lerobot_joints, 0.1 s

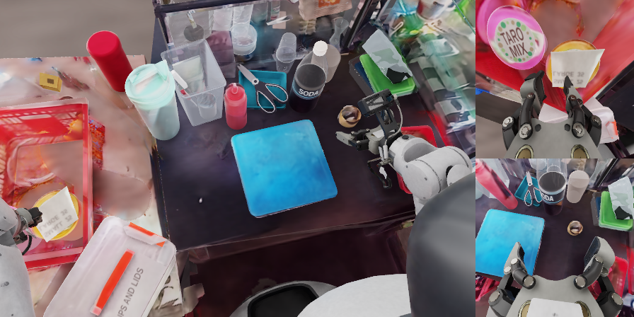R joints -90 -78 93 -126 -77 -2 64, 454 -253 194, 80 10 -59, 13 -99 2, 121. L joints 50 -37 -72 -62 37 11 -75, 467 588 132, 24 15 -96, 40 -91 -5, 34. Camera 175 152 954, 34 -11 -93, -30 -95 0
{"right_j1.pos": -89.8, "right_j2.pos": -78.2, "right_j3.pos": 93.0, "right_j4.pos": -126.2, "right_j5.pos": -77.0, "right_j6.pos": -2.5, "right_j7.pos": 63.6, "right_grip.pos": 100, "left_j1.pos": 50.2, "left_j2.pos": -37.3, "left_j3.pos": -72.5, "left_j4.pos": -62.0, "left_j5.pos": 37.1, "left_j6.pos": 10.6, "left_j7.pos": -74.7, "left_grip.pos": 28}

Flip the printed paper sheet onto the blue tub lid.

{"right_j1.pos": -89.8, "right_j2.pos": -78.2, "right_j3.pos": 93.0, "right_j4.pos": -126.2, "right_j5.pos": -77.0, "right_j6.pos": -2.5, "right_j7.pos": 63.6, "right_grip.pos": 100, "left_j1.pos": 49.3, "left_j2.pos": -37.3, "left_j3.pos": -71.9, "left_j4.pos": -60.9, "left_j5.pos": 37.1, "left_j6.pos": 10.2, "left_j7.pos": -74.6, "left_grip.pos": 28}
